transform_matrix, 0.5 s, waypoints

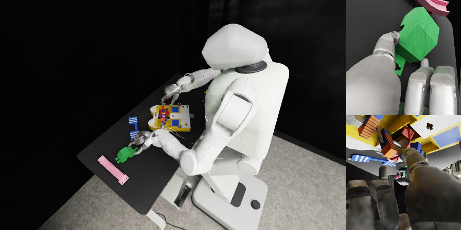R 481 -43 113, 16 40 -90, -79 -50 -36, 34, tips -48 -74 198, -45 -118 199, -24 -79 96, -4 -83 91, 16 -88 80. L 474 364 41, 33 91 -25, 94 -34 0, 61, tips -51 61 200, -51 133 200, -25 76 100, -5 79 94, 14 82 85. Camera -22 656 935, 36 -57 -74, -84 -54 0
right matrix: 0.594 -0.789 0.157 0.481 -0.769 -0.499 0.399 -0.043 -0.237 -0.358 -0.903 0.113; gripper: 0.034; thumb: -0.048 -0.074 0.198; index: -0.045 -0.118 0.199; middle: -0.024 -0.079 0.096; ring: -0.004 -0.083 0.091; little: 0.016 -0.088 0.080
left matrix: 0.087 0.941 0.327 0.474 0.234 -0.338 0.912 0.364 0.968 -0.003 -0.249 0.041; gripper: 0.061; thumb: -0.051 0.061 0.200; index: -0.051 0.133 0.200; middle: -0.025 0.076 0.100; ring: -0.005 0.079 0.094; little: 0.014 0.082 0.085

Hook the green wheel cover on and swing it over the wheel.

right matrix: 0.594 -0.789 0.157 0.481 -0.769 -0.500 0.400 -0.043 -0.237 -0.358 -0.903 0.112; gripper: 0.037; thumb: -0.047 -0.075 0.198; index: -0.045 -0.117 0.199
left matrix: 0.087 0.942 0.323 0.481 0.229 -0.335 0.914 0.379 0.969 -0.005 -0.245 0.037; gripper: 0.059
